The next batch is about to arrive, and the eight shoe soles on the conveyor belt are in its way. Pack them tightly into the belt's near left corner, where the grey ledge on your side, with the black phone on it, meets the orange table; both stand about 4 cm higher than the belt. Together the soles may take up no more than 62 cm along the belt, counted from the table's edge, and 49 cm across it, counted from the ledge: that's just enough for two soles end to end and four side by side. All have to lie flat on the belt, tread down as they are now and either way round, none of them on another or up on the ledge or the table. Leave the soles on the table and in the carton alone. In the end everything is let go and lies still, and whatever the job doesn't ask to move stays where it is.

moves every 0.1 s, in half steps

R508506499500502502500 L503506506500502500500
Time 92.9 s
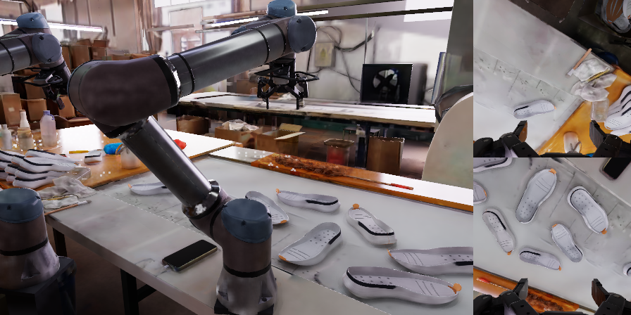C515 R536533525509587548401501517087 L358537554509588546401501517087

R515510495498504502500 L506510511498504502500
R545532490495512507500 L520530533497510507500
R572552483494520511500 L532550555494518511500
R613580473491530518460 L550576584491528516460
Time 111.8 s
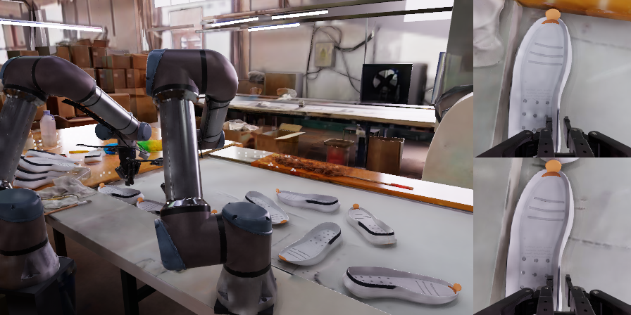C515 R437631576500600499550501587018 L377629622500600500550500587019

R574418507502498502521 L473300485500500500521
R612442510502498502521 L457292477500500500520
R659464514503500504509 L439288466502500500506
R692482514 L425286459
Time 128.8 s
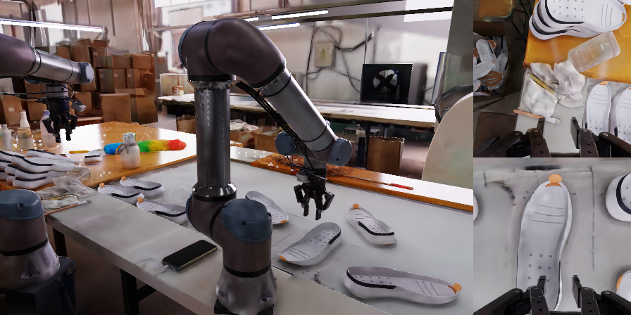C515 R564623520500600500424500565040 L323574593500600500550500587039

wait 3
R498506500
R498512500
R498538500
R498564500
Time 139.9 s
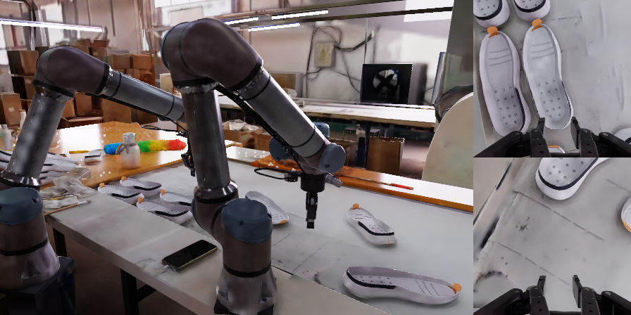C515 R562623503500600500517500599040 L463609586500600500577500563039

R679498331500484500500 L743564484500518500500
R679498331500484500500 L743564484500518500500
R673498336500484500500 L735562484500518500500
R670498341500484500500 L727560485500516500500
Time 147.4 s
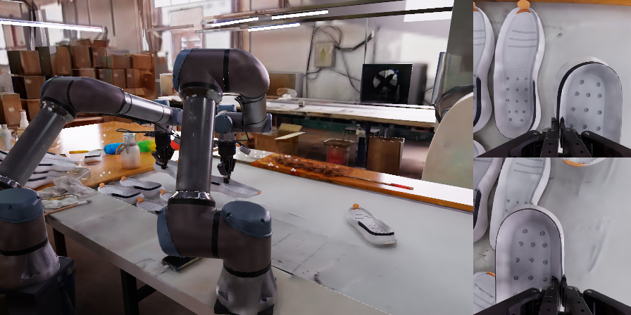C515 R486620602500600500545500590006 L410620650500600500559500581004

R338500682500516500494 L352496592500484500495
R341500677500516500494 L356496589500484500496
R362502655500514500494 L374496578500486500495
R382502631500512500494 L392496566502488500496
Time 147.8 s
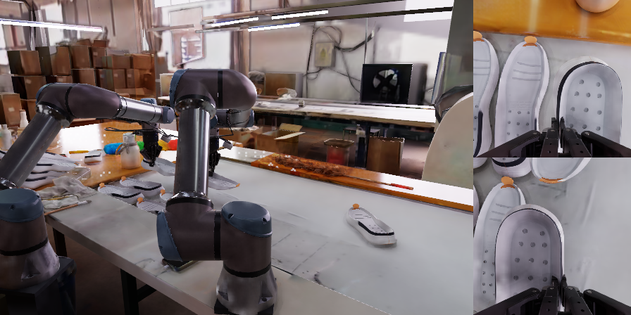C515 R468620623500600500550500586006 L393620660500600500553501584004

R416502595500508500494 L421496547502492500496
R442502563500506500494 L447496532
R466502537 L469498518
R481502520 L484498511
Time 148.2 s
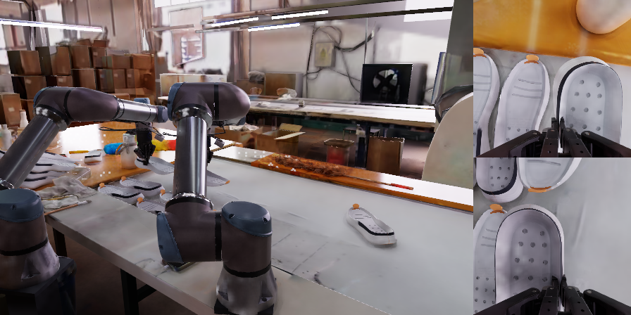C515 R460620632500600500553500585006 L385620665500600500551500586004

R490500510 L491498506
R495500505 L496496503
R496500503 L498496502
L498496502
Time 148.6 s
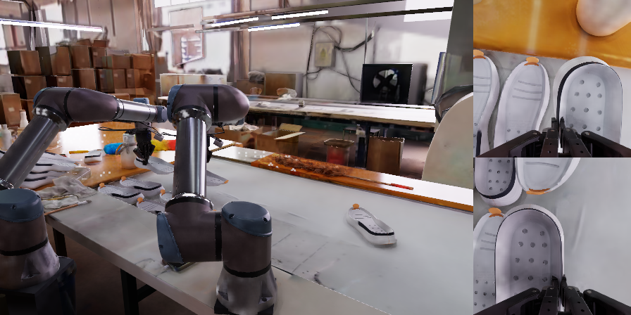C515 R459620633500600500553500585006 L385620665500600500551500586004

hold
hold
hold
hold
hold
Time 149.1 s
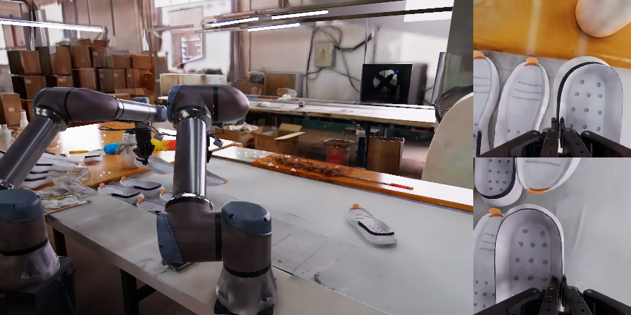C515 R459620633500600499553501585006 L384620666500600500551500586004

hold
hold
hold
hold
hold
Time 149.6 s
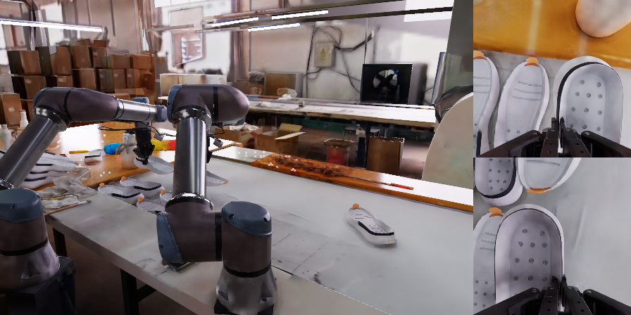C515 R459620633500600500553501585006 L384620666500600500551500586004

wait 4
R496506503 L500506498
R491510506 L497510496
R485526509 L495526495
R480546512 L493540493
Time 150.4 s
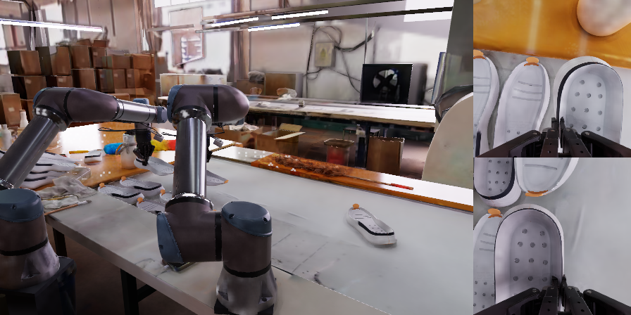C515 R458620634500600500553500585006 L384622665500600500551500586004

R479568508 L493558493
R483582507 L495574495
R489588504 L495580497
R492590499 L498582498
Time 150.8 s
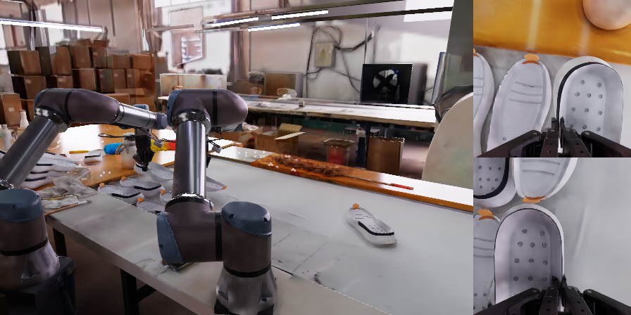C515 R457628635500600500553500585005 L384629664500600500551500586004

R493582497 L498572500
R495574497 L498564500
R495558497 L498550500
R497548496 L498538500
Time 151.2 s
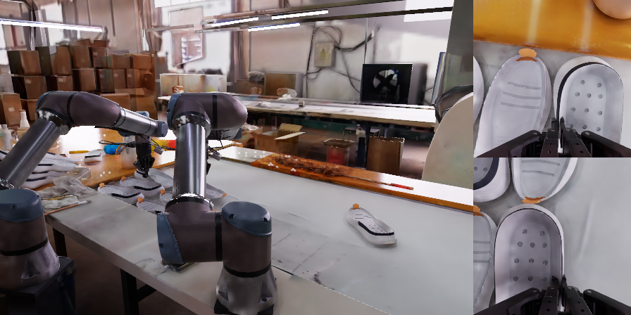C515 R456636635500600500553500585005 L384637664500600500551500586004

R497534496500500500514 L498526500500500500515
R497524496500500500513 L498516500500500500515
R497518496500500500513 L498508500500500500515
R497514496498500500513 L498504500500500500515
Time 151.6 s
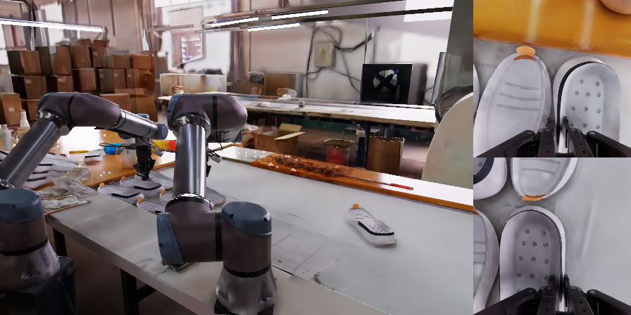C515 R456639635500600501553500584016 L384640664500600500551500586017

R497512496498500498506 L500502500
R497510496
R497506496
hold
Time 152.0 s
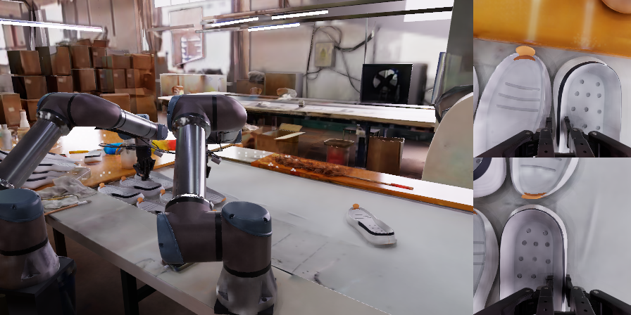C515 R456640635500600500554500584019 L384640665500600500551500586019

hold
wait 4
R500486502 L500486500
R500474502 L500474500
R500440502 L500438500
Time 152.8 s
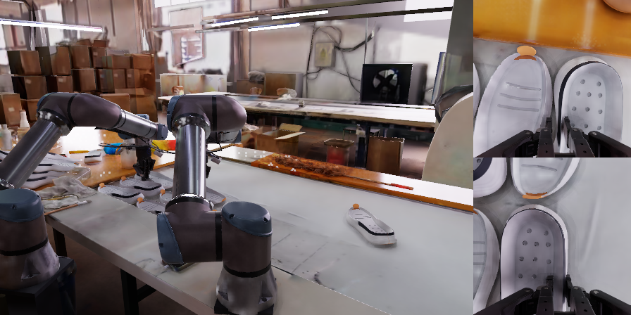C515 R456640635501600499553500585019 L383639664500600500551500586019

R500406502 L500402502
R515394493502502502521 L508392490500502500521
R528394485502504502521 L518392478500502500521
R567418463502508502521 L541418448500504498521
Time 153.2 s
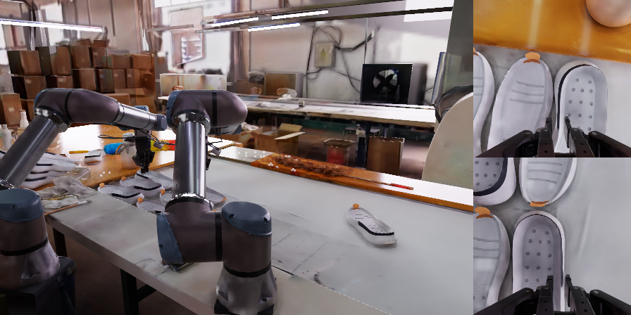C515 R457629634500600500554500584025 L384628663500600500551500586026

R602444445500514500521 L563442419502506498520
R642466421500518500509 L587466385502508498506
R672480406500524500500 L607482361504510497500
R694490393500526500500 L620490344504512497500
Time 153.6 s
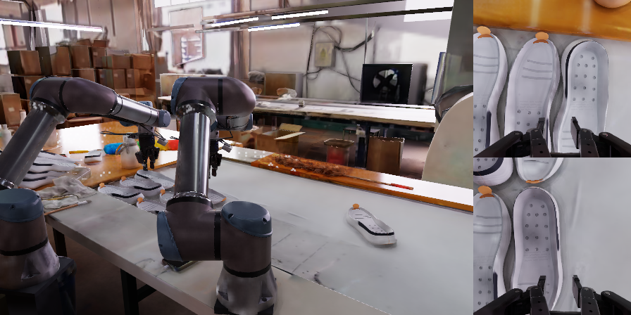C515 R472624626500600499560500580040 L394623651500600500554500584039

R707494385502528500500 L626494333504512497500
R714496380502530500500 L629496326504514497500
R715496377502530500500 L630496324504514497500
R717496377500530500500 L632498321504514497500
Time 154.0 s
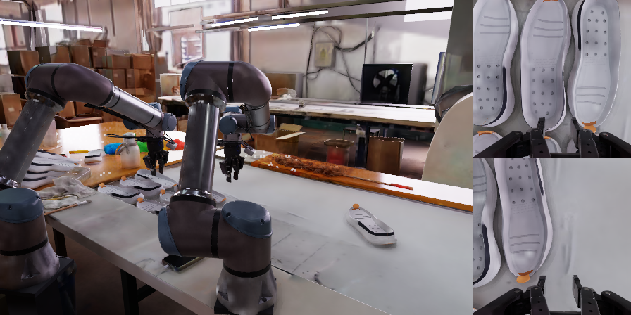C515 R497623612500600500569500573040 L409623631501600501559498581039

R717496377500530500500 L632498321504514497500
R717498377500530500500 L632498321503512495500
R717498377500530500500 L632498321503512495500
R717498375502530500500 L632498321503512495500
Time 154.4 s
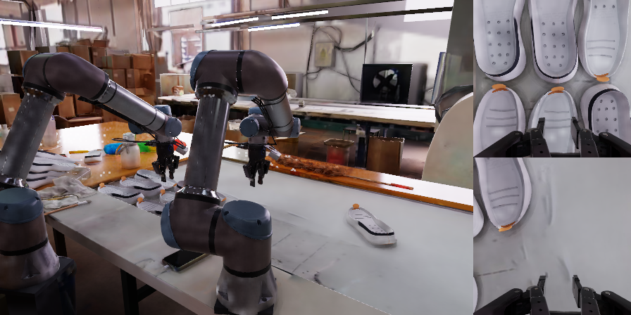C515 R524623598500600499577500563040 L425623609503600503563496578039

R715498375502530500500 L632498321504512497500
R715498375502530500500 L632498321504514497500
R715498375500530500500 L632498323504514497500
R715498377500530500500 L632498323504514497500
